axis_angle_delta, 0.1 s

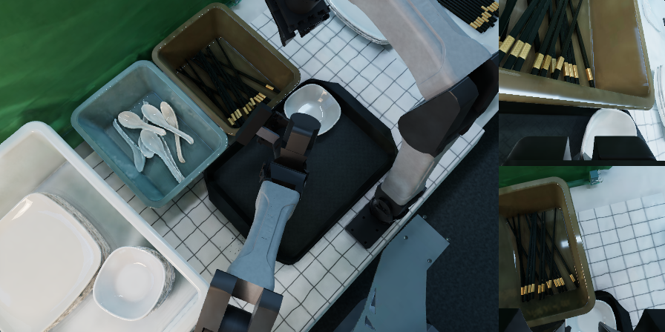R 379 -349 219, 37 -9 -93, -24 -97 -1, 39. L 283 -287 33, 59 -53 -60, -3 -76 64, 1. Camera 149 3 778, 18 -19 -97, -70 -71 1

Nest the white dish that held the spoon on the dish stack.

right position: 0.0 0.0 0.0; rotation: -0.32 -0.88 0.36 0.1; gripper: 3.8
left position: -0.4 0.2 1.8; gripper: 0.0
